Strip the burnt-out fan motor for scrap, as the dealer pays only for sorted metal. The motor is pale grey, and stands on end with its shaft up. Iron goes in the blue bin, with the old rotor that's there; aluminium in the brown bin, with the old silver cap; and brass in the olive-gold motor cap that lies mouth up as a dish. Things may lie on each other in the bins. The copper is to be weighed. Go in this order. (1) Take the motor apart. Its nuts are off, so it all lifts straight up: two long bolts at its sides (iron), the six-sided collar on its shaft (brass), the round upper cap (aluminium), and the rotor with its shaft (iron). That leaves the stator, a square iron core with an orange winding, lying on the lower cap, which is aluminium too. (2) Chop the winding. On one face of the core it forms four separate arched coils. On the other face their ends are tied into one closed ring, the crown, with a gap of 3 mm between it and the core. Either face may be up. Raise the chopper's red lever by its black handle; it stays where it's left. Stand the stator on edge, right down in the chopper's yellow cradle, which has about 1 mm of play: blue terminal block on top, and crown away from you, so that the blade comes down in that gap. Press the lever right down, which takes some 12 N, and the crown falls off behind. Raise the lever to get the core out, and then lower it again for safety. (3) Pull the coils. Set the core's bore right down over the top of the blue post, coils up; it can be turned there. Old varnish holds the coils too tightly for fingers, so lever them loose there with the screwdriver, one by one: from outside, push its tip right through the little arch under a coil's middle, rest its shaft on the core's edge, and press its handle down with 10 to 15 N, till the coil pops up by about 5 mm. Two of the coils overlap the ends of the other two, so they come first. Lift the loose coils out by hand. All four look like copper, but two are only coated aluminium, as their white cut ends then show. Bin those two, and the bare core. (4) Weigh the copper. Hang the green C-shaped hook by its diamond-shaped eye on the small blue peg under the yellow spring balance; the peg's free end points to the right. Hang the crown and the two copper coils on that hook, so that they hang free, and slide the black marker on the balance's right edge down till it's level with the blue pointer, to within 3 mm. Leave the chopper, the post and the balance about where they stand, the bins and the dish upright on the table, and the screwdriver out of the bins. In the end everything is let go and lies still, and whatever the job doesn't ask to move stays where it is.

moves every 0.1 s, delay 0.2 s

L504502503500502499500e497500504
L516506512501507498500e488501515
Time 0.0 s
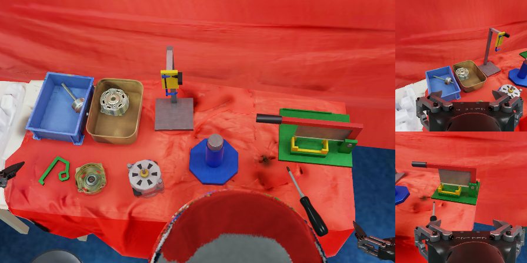C562 R600742323488557581599503513102e575701180 L404704349541558570587499450102e387671209

L532512522503514497500e477501530
L546519527503520496500e470499544
L554526526502524496500e466496556
L558532522502526497500e467492566
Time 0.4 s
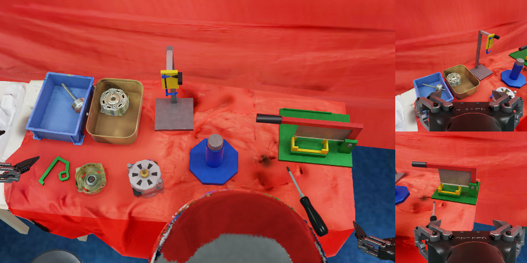C562 R600742323488557581599503513102e575701180 L417708357556554563575498434102e380671221

L557537515501527498500e472487571
L551541506500527501500e478482574
L540542500499525503500e485478571
L528539494499522504500e492477564
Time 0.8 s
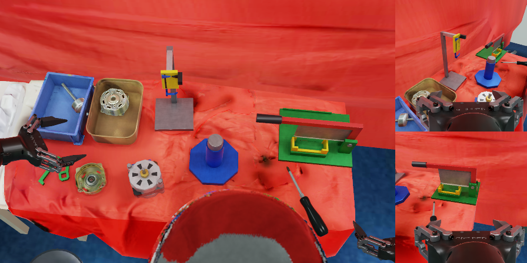C562 R600742323488557581599503513102e575701180 L442723363578551537543499410102e368666248

L515534493499518505500e497478553
L507526493499514505500e500482540
L501515496500508504500e501488523
L499506499500503502500e501495508
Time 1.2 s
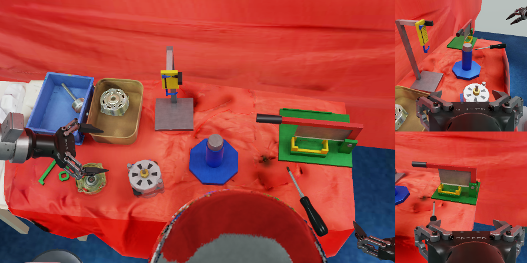C562 R600742323488557581599503513102e575701180 L451736360582556513516500401102e365658269

L499502500
hold
hold
hold
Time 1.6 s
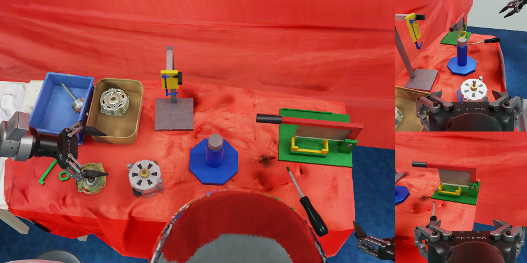C562 R600742323488557581599503513102e575701180 L451738360581557511513500401102e365656274

L500510500500500500461
L500518500500500500461
L499520498499499500472
L499512499499499500490
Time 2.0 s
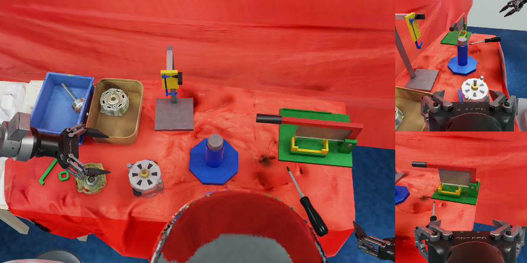C562 R600742323488557581599503513102e575701180 L451741360581557511513501401073e365654276

L499510499499500500460
L500510500500500500460
L499511499500500500472
L499508499499500500490
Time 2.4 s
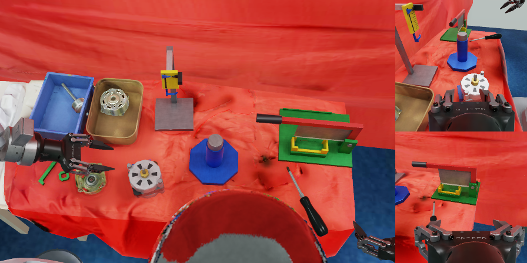C562 R600742323488557581599503513102e575701180 L451746360581557511513501401034e366652280

L499507500
L500506500
L500506499
L500506499
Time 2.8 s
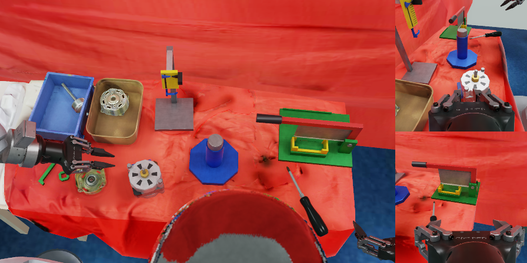C562 R600742323488557581599503513102e575701180 L451748360581557511513500401025e367651283

L499506499
L499504499
L500502500
hold
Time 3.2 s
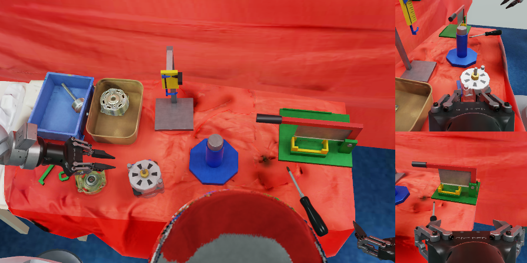C562 R600742323488557581599503513102e575701180 L451750360581557511513500401025e367650285

hold
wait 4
L508506501
L516511502
L518512499
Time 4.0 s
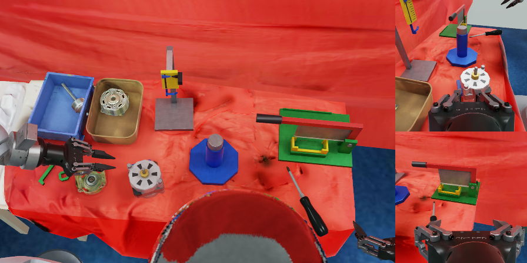C562 R600742323488557581599503513102e575701180 L452751361581557511514500401025e368649287

L517511498
L515510499
L513508499
L507504498500501500476
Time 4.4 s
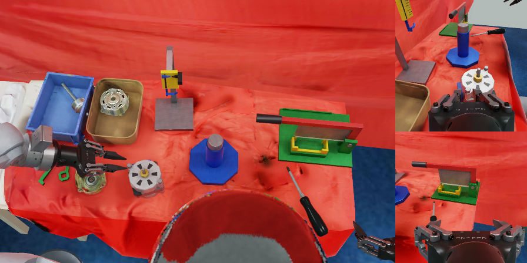C562 R600742323488557581599503513102e575701180 L459756362581557511514500401025e370647295

L503501498501501500476
L501500499501500500486
L501500499500500500490
L500500499500500500490
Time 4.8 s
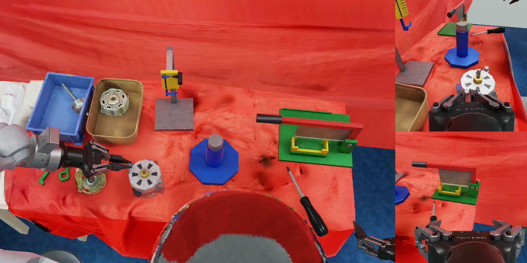C562 R600742323488557581599503513102e575701180 L460757361581557511513501401011e371646297

L500500499500500500490
L500492499
L500484499
L502467500
L502455500
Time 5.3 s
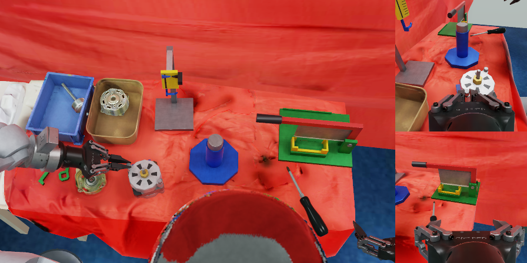C562 R600742323488557581599503513102e575701180 L460754361581558511513500401011e370648292

L504449502
L504448502
L504468501
L504488501
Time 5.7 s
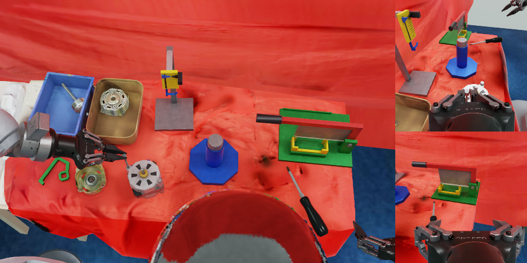C562 R600742323488557581599503513102e575701180 L460736361581558511513500401011e366652280

hold
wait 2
L497502500500502503490e501497505
L485512503500506510490e502491514
L469522508500509520490e505483526
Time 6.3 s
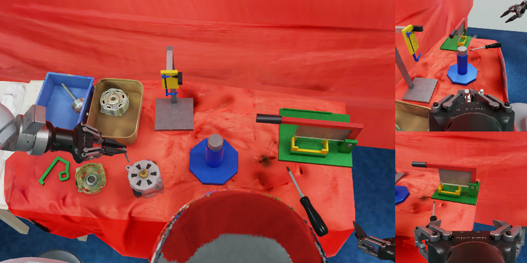C562 R600742323488557581599503513102e575701180 L460734361580559510512501401011e366653279

L453525517501511528490e508478534
L441519528502513533490e513473542
L433509539502512536490e519472547
L434496549503510537490e523473548
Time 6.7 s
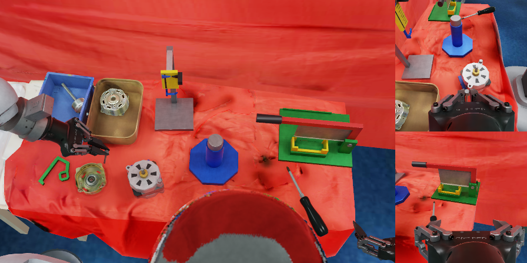C562 R600742323488557581599503513102e575701180 L441744366552585498493502400011e370645291

L440484554504508536490e527475546
L453474554505505531490e528478542
L466470548505503526490e526482534
L477474538505502519490e521488526
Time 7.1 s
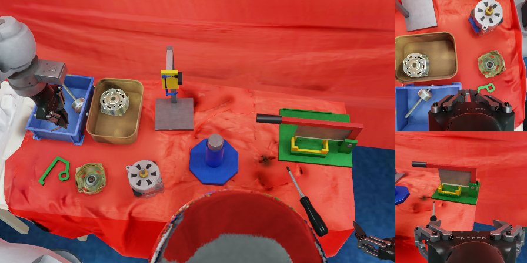C562 R600742323488557581599503513102e575701180 L416738387502600500480500402011e379635309

L489483523503501510490e513493515
L495494508501499504490e505498506
L499500502
L500501499
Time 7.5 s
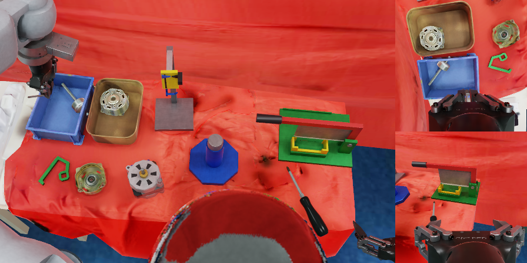C562 R600742323488557581599503513102e575701180 L410730397483599504478501402011e385631317

hold
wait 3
L500514500
L500527500
L499534498
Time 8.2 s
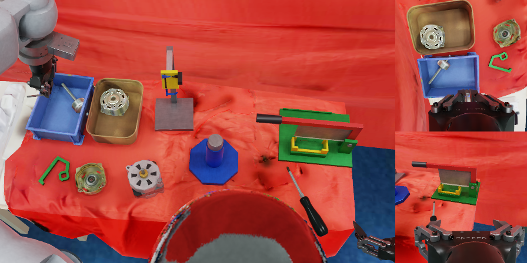C562 R600742323488557581599503513102e575701180 L410732398483598505478501402011e386632318

L499534500
L499534500e508504511
L499533499e509504511
L498532499
